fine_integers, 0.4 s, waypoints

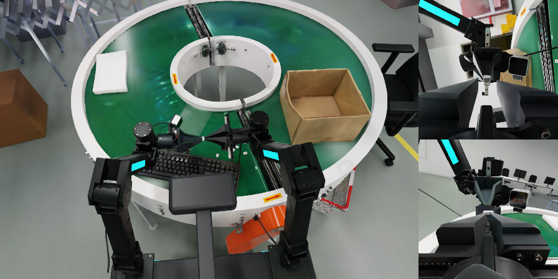R 371 -13 225, -1 100 0, 98 1 22, 4. L 370 20 221, 1 -100 0, 20 0 -98, 24. Camera -143 -8 961, 57 -1 -82, -6 -100 -3
37103,-1329,22496,-10886,-13785,-13615,355,37024,2046,22080,2012,21180,-21101,2383

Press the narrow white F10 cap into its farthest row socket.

37099,-1329,22200,-10917,-13727,-13504,0,37024,2050,22094,1988,21177,-21092,2412
